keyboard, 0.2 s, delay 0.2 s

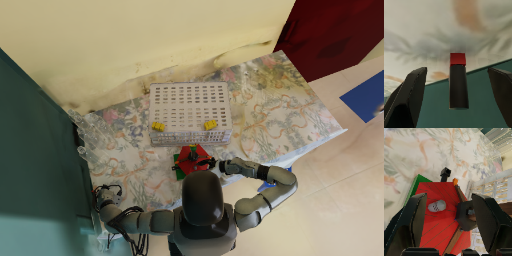R 39 968 262, -83 55 7, -32 -58 75, 43. L -448 1142 176, -48 86 16, -32 0 -95, 60. Camera 1163, 0 90 43, 100 0 0

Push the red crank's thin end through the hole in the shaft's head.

L> a2 f1
